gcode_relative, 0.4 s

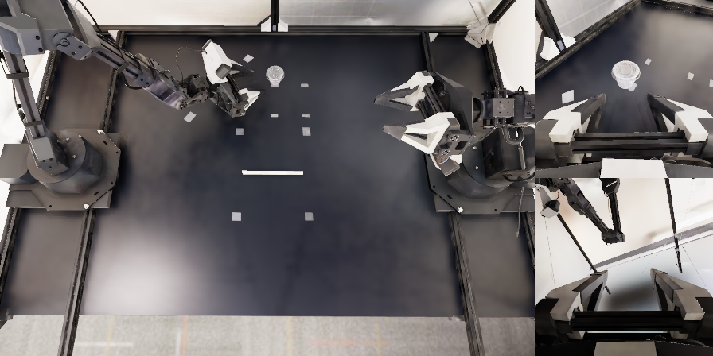R -5 -173 304, -4 100 3, -94 -5 34, 58. L 236 46 35, 44 -81 -39, -87 -49 2, 58. Camera -265 8 766, 31 1 -95, 1 -100 0

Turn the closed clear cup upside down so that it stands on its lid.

T1 G91 G1 X0.2 Y0.4 Z-0.1 A0.4 B-2.7 C-0.2 S58.2
T2 G91 G1 X0.5 Y-0.6 Z-2.8 A0.5 B0.1 C0.4 S58.2
